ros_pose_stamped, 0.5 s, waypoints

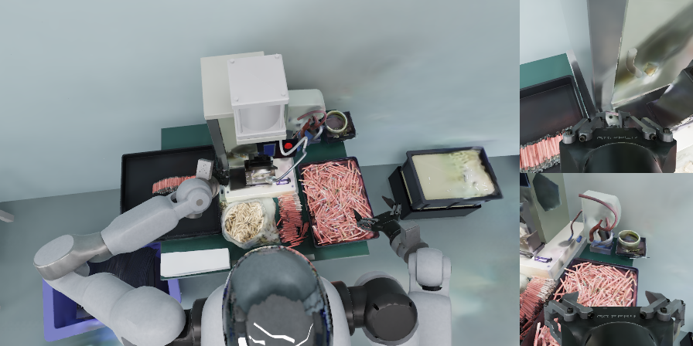R 308 -347 185, 80 20 -56, 26 -97 3, 102. L 498 101 122, 57 -24 -79, -35 -93 4, 20. Camera -6 12 1288, 38 -3 -92, -11 -99 -2
right_pose: {position: {x: 0.3083, y: -0.3472, z: 0.1852}, orientation: {x: -0.875, y: -0.122, z: -0.466, w: 0.050}}
right_gripper: {position: 0.1018}
left_pose: {position: {x: 0.4978, y: 0.1013, z: 0.1223}, orientation: {x: 0.931, y: -0.165, z: 0.317, w: 0.075}}
left_gripper: {position: 0.0198}

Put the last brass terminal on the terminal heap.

left_pose: {position: {x: 0.3773, y: 0.0532, z: 0.1228}, orientation: {x: 0.898, y: -0.296, z: 0.306, w: 0.110}}
left_gripper: {position: 0.0000}
